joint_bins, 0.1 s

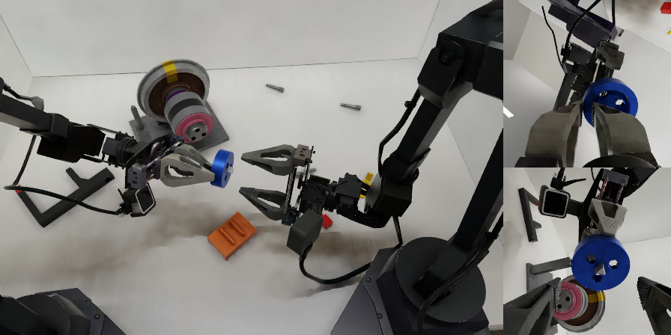R joints 30 13 77 -34 -89 -76, 200 -41 220, 44 90 -1, 24 -11 96, 68. L joints -13 21 40 -79 96 -58, 204 22 237, -44 -90 0, 78 -38 -50, 10. Camera -119 -3 715, 56 -8 -83, -15 -99 -1

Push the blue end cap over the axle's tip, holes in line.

128 128 128 128 128 128 255 128 128 128 128 128 128 0
